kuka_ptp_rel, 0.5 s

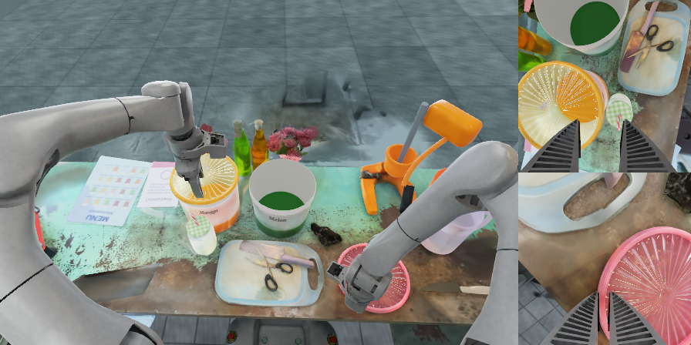R joints 30 -20 -159 -131 124 -16 -40, 337 -208 25, 20 -14 -97, 78 -57 24, 13. L joints -55 41 143 -102 -52 41 -55, 547 261 320, 15 2 -99, -98 -12 -15, 59. Camera -30 49 1036, 66 4 -75, 3 -100 -3

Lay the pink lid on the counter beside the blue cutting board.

R: PTP_REL {A1 7.77, A2 -4.45, A3 2.27, A4 -5.13, A5 2.61, A6 -5.83, A7 -0.22}
R: GRIP(45.1)
L: GRIP(60.2)
